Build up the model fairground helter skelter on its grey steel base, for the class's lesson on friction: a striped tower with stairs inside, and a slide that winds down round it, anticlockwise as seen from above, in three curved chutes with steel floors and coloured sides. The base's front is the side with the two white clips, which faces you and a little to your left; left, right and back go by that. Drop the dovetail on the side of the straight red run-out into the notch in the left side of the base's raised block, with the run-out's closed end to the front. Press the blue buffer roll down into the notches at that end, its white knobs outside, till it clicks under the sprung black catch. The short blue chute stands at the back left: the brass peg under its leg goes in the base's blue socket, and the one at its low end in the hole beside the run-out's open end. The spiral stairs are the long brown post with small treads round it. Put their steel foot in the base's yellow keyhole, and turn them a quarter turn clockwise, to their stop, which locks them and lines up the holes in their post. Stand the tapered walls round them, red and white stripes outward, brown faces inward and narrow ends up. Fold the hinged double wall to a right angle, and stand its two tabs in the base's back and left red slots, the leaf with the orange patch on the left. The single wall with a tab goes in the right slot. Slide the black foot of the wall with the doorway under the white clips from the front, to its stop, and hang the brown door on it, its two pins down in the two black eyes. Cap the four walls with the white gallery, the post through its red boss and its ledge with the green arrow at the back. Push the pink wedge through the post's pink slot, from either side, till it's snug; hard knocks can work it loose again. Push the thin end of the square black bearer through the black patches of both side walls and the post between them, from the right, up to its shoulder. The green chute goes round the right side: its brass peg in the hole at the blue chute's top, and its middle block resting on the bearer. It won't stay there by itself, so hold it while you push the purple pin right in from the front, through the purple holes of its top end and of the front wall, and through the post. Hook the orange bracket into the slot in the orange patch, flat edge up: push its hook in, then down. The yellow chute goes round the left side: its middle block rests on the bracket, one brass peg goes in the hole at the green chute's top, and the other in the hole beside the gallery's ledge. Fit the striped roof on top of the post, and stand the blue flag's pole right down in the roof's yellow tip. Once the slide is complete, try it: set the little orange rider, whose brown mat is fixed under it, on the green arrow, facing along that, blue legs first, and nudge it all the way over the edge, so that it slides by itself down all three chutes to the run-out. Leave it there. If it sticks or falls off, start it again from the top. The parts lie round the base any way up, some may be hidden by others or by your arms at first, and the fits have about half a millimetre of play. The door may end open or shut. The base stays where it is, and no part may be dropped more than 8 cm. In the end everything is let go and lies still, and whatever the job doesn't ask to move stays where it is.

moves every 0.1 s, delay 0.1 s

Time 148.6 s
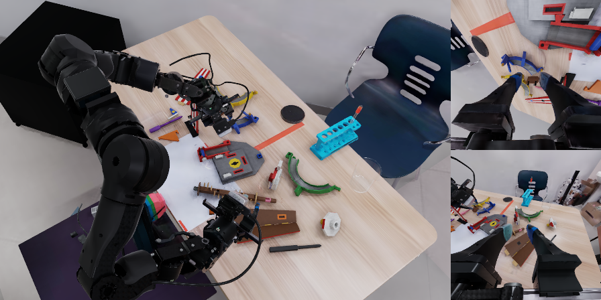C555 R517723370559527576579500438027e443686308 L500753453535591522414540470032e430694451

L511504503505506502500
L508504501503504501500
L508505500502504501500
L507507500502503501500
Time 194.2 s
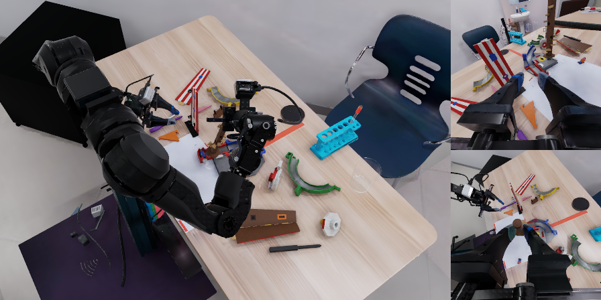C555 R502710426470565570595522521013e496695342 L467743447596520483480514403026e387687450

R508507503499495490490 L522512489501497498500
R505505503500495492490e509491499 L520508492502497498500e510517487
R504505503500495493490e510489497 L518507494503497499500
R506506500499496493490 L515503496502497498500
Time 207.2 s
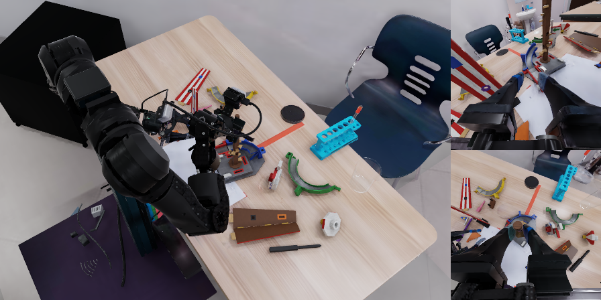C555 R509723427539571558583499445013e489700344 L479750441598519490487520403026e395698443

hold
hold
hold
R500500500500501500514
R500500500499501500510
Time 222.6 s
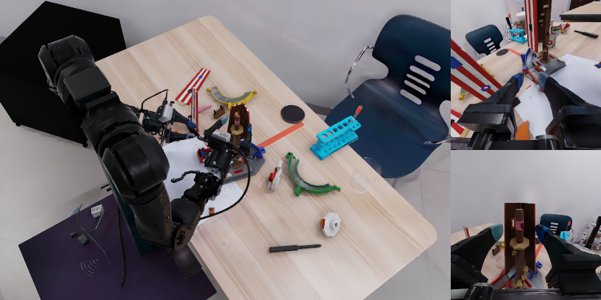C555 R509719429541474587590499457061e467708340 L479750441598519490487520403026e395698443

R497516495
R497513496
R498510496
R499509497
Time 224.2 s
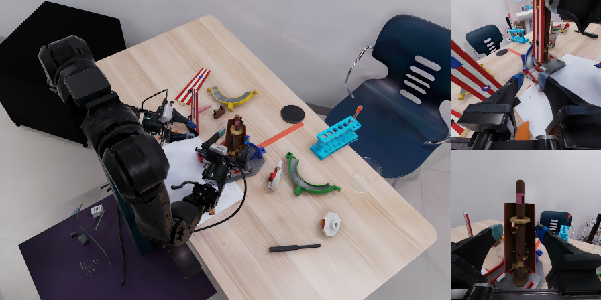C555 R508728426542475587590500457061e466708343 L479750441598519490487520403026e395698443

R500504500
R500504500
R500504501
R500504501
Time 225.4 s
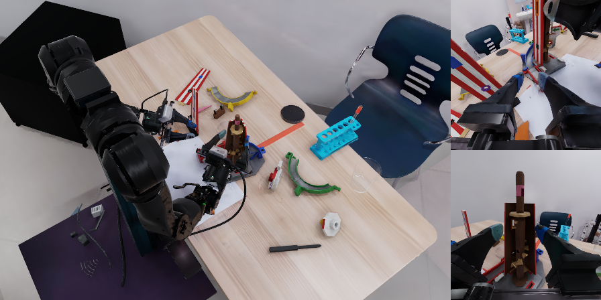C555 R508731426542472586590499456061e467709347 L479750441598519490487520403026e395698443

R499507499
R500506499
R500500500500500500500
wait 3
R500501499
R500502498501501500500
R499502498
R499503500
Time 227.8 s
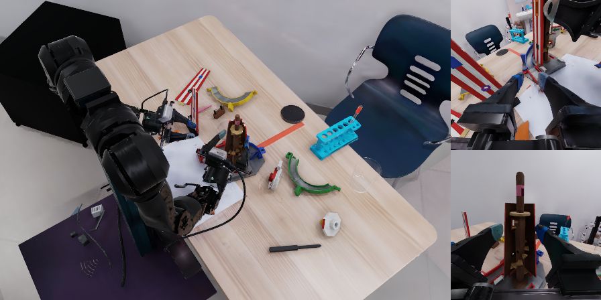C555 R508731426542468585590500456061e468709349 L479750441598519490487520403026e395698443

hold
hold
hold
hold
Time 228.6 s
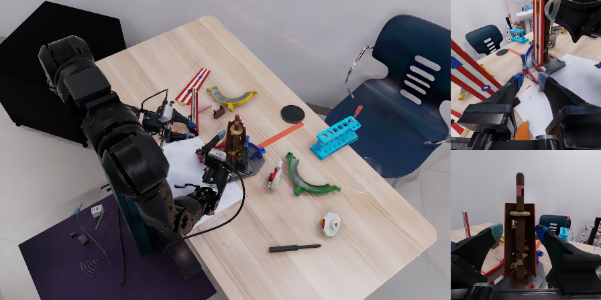C555 R508731426542466584590499455061e468709350 L479750441598519490487520403026e395698443

R500503500
R499504499
R499504498
R499504497
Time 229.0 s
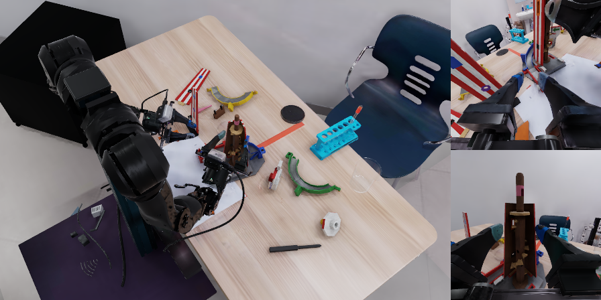C555 R508731426542466584589500455061e468709351 L479750441598519490487520403026e395698443

R501504498
R503503499
R502503500
R501503501
R501504501
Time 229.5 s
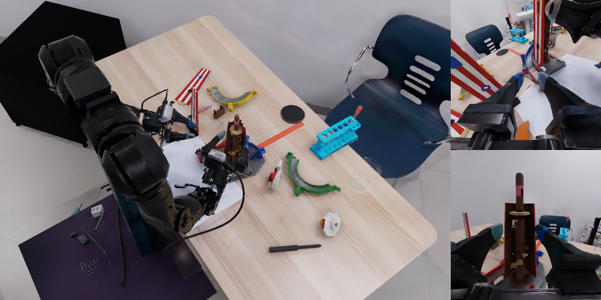C555 R508731426542466584589500455061e468709351 L479750441598519490487520403026e395698443

R501505500
R501507500
R501508500
R500500500500500500500
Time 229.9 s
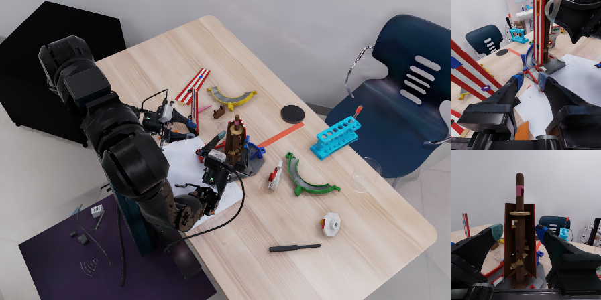C555 R508731426542464583589500455061e468708352 L479750441598519490487520403026e395698443

hold
hold
hold
hold
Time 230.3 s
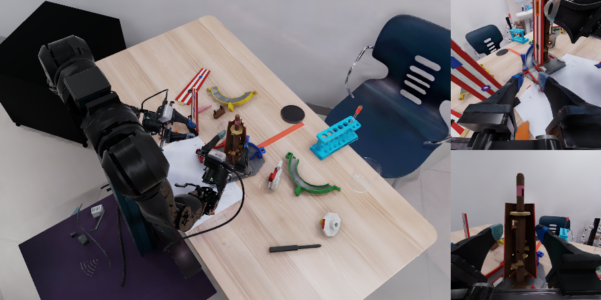C555 R508731426542464583589500455061e468708352 L479750441598519490487520403026e395698443

R500499499
R500499498500501501500
hold
hold
hold
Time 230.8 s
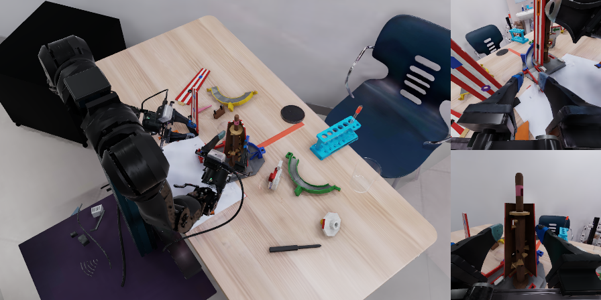C555 R507731425543465583589500454061e468709351 L479750441598519490487520403026e395698443

hold
R500500502
R499502503
R499503503
R500504502
R500506501
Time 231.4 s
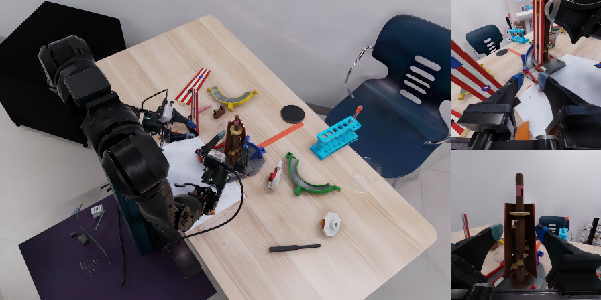C555 R508731426543464583589501454061e468709352 L479750441598519490487520403026e395698443

R499507501
R499507501
R500500500500500500500
hold
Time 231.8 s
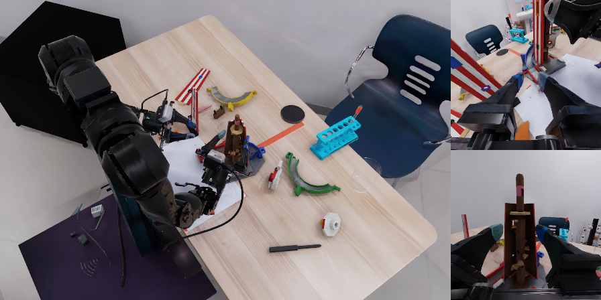C555 R508731426543462582589501454061e468708354 L479750441598519490487520403026e395698443

hold
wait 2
R499501501
R499502501
R500503498
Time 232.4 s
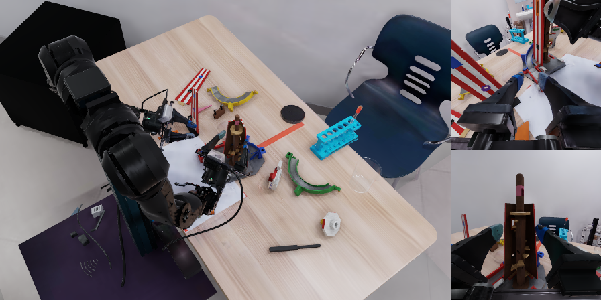C555 R508731426543462582589501454061e468708354 L479750441598519490487520403026e395698443

R500504497
R501503499
R502502502
R502502503
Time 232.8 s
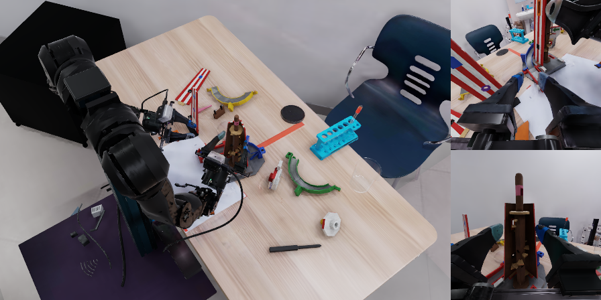C555 R507731425543462582589501454061e469708354 L479750441598519490487520403026e395698443

R501502504
R499503502
R497504499
R499503499
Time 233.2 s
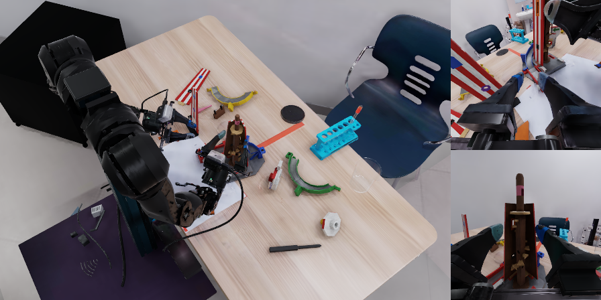C555 R508731426543462582589501454061e469708355 L479750441598519490487520403026e395698443

R501503499
R501504500
R500505501
R500503501
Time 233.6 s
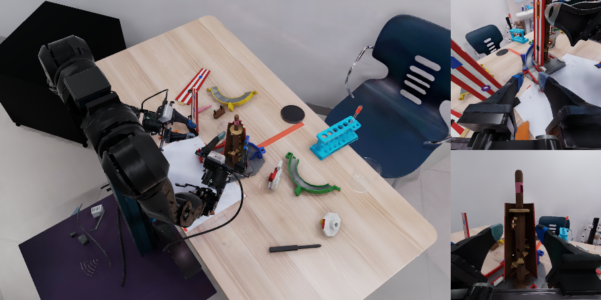C555 R507732425543463582589501454061e469708355 L479750441598519490487520403026e395698443

R500501502
R500502501
R500503501
R500502501
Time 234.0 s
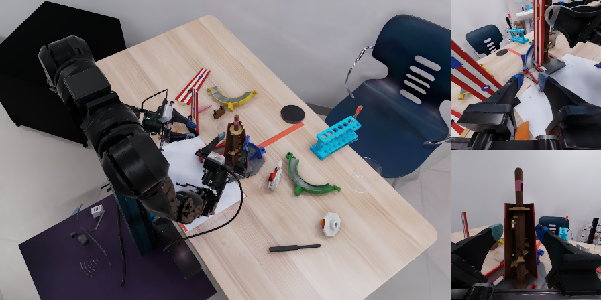C555 R508733426543462582589501454061e469708357 L479750441598519490487520403026e395698443

R500502501
R500502501
R499502501
R500502501
R500502501
R500502500
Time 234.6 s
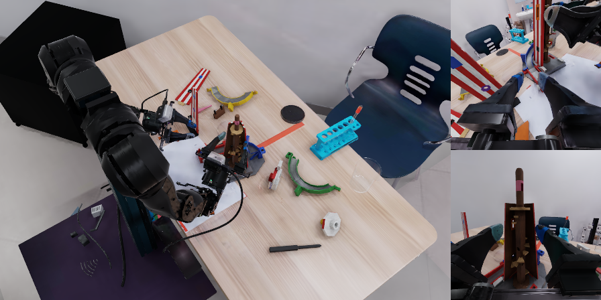C555 R508733426543462582589501454061e470708358 L479750441598519490487520403026e395698443

R499502499
R500500500
hold
R500499499
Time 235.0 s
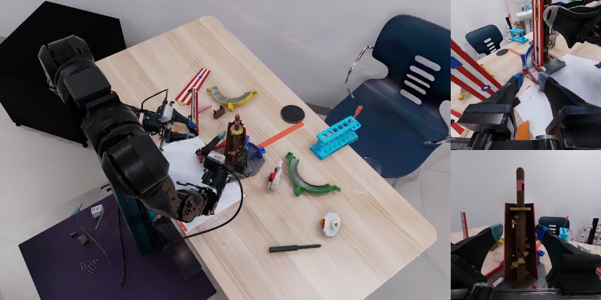C555 R508733426543462582589501454061e470708358 L479750441598519490487520403026e395698443

hold
hold
hold
hold
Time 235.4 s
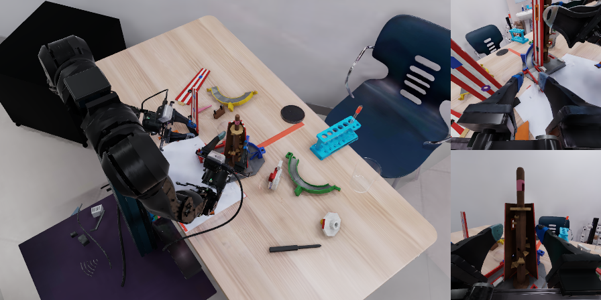C555 R508733426543463582589501454061e469708357 L479750441598519490487520403026e395698443

R500499499501500500514
R500499499501500500510
R501497499502501499505
R502494501503501498500
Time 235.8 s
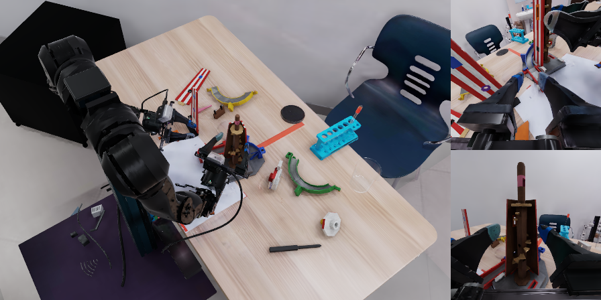C555 R507734426543465583589501454071e469708357 L479750441598519490487520403026e395698443

R502495500
R502495502
R500498498
R498499495
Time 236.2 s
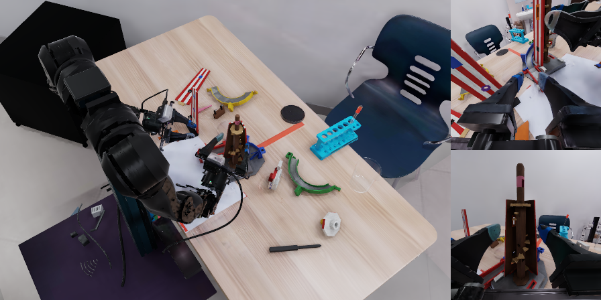C555 R507734425543464583589501454071e469708357 L479750441598519490487520403026e395698443

R494504488
R491508482
R492510476498500501500
R493509474
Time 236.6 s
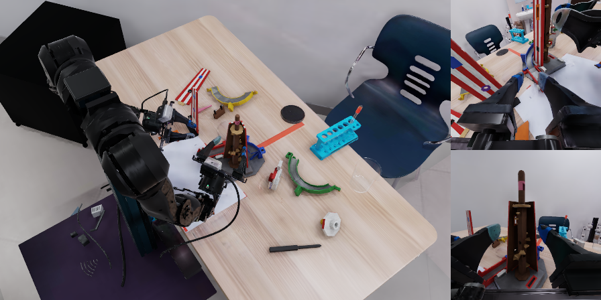C555 R505735421543462582589501454071e468708354 L479750441598519490487520403026e395698443

R500501468494502503500 L504490498499498502500
R507494466491503506500 L508481496498498505500
R507490473493503504500 L507480496498499502500
R505490477494502503500 L506479496498498504500
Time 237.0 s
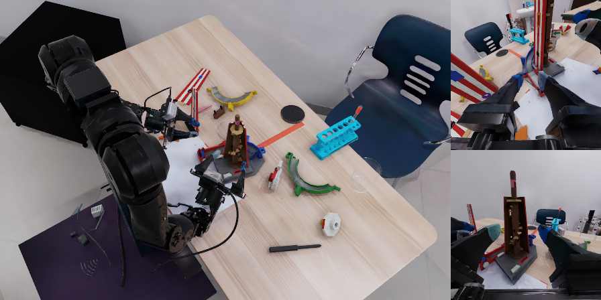C555 R505736410547473584588502452071e464708338 L482745440597522492488518402026e393696444

R506491478493503505500 L509475495497497508500
R509491472493503504500 L513465492496497506500
R508491472492503504500 L513465494496497506500
R509491472492503505500 L513464494496497507500
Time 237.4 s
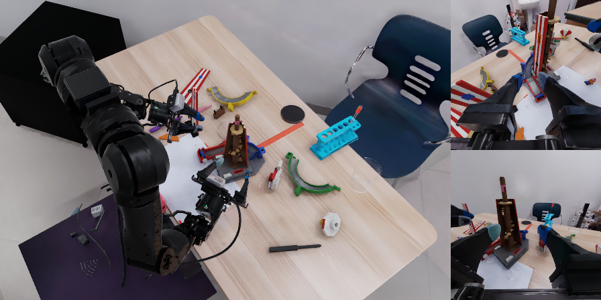C555 R508733401551485585586503449071e461703324 L486736438595531495491511401026e391693447

R508491473492502505500 L513465496497497507500
R508492473491502505500 L515461499497495506500
R509491471491503505500 L515460501496494507500
R508492474492503504500 L514463501496496505500
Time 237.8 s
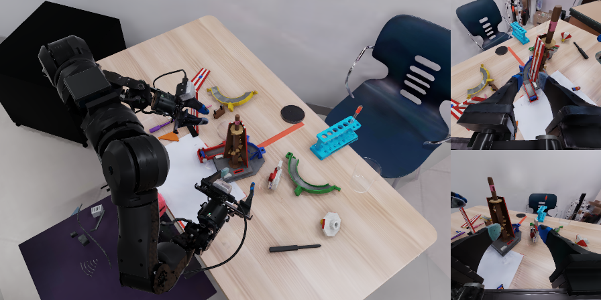C555 R511730390555499584584503445071e461695313 L490725436590544498496504400026e392691450

R508492472491503504500 L513464506496495506500
R509491468490503506500 L511464510495492509500e523506505
R507492476492502504500 L511467509497494504500e519506503
R506493480493501503500 L508471513495493503500
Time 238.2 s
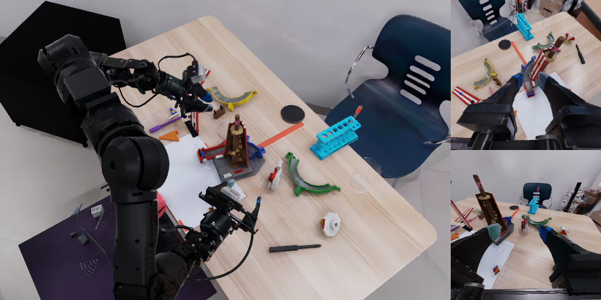C555 R515727379558513580581502441071e462684303 L493714438583556503505498400026e398692453

R506494477492502505500 L502478520493490509500
R507494477492502504500 L500479532494487509500
R505495482494501503500 L497484537494487507500
R503498490496500501500 L497492527497491504500
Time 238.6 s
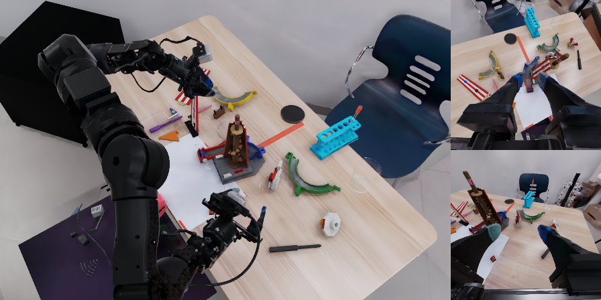C555 R517724371559524577579501439071e465674299 L493708446574567506519488403026e405691455

R502499496 L494500529498491505500
L489507531496490507500e498500500
L490506532497490506500e498500499
L490509530497491505500
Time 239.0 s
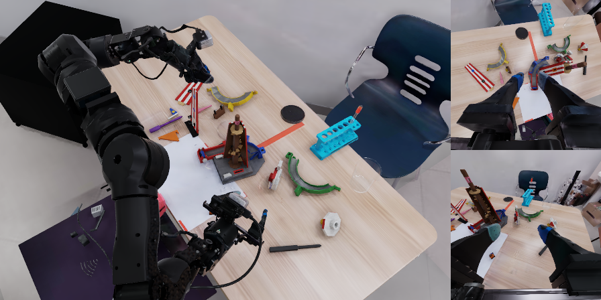C555 R517724369559526577579501439071e466671298 L490707457568572513533486406026e405689457

L487516529496491506500
L486516531497491506500
L485518530496491506540
L485519532496490506540
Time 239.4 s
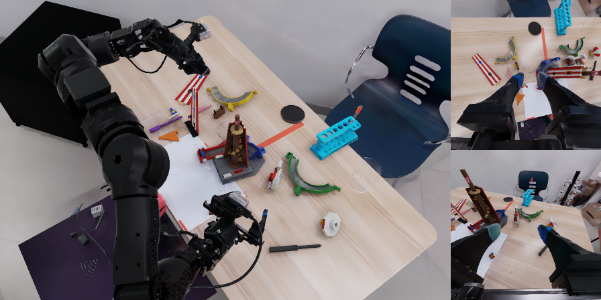C555 R517724369559526577579500439071e466671298 L487712468561577516544484411033e404689457

L486519532497490505534
L487520530497491505515
L487521531497490505506
L488520530497490504500
